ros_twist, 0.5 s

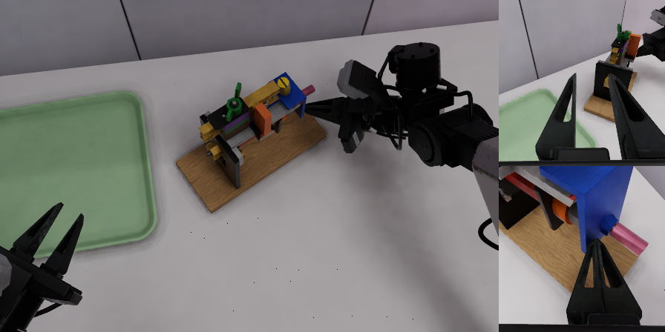R 463 -103 90, 36 87 -33, 92 -39 -1, 0. L 283 229 257, 82 -58 0, -58 -82 -1, 26. Camera 71 47 912, 36 -5 -93, -14 -99 0

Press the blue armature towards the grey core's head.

right_twist: {linear: {x: -0.006, y: -0.040, z: 0.013}, angular: {x: -0.02, y: 0.02, z: 0.00}}
right_gripper: {position: 0.000}
left_twist: {linear: {x: 0.000, y: 0.000, z: 0.000}, angular: {x: 0.00, y: 0.00, z: 0.00}}
left_gripper: {position: 0.026}
